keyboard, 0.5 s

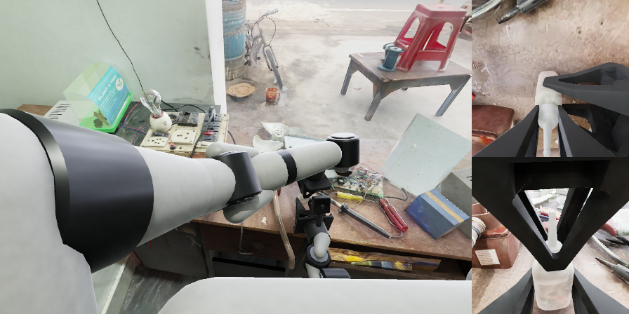R 210 599 409, -9 12 99, 100 1 9, 32. L 210 566 414, 0 100 0, 21 0 -98, 16. Base. Camera 639, 0 71 71, 100 -1 0

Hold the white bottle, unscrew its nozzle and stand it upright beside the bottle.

R> x6 L> d1 r10 w1 q21 x7
